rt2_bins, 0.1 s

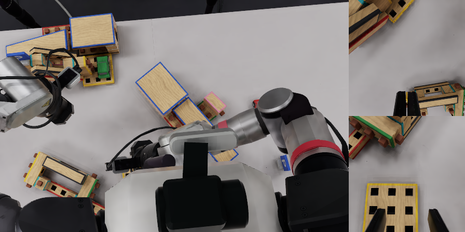R 134 125 62, -1 50 -86, 100 4 1, 52. L 297 314 173, 0 0 -100, -67 -74 0, 0. Camera 82 21 1224, 15 -2 -99, -10 -100 0

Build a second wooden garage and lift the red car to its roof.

0 128 128 121 128 128 128 102 128 128 128 128 128 128 255
